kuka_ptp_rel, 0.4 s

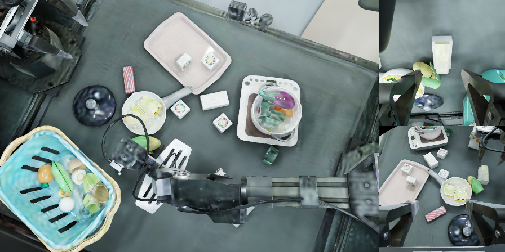R joints 2 -65 49 -1 59 3, -6 -268 256, -1 72 -70, 100 1 0, 65. L joints 22 28 -9 -14 53 37, 166 -48 85, -6 -37 -93, 99 -16 0, 58. Camera 153 38 757, -16 -8 -98, -37 93 -1

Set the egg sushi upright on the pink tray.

L: PTP_REL {A1 0.48, A2 1.41, A3 1.48, A4 -1.07, A5 -3.15, A6 1.51}
L: GRIP(58.2)
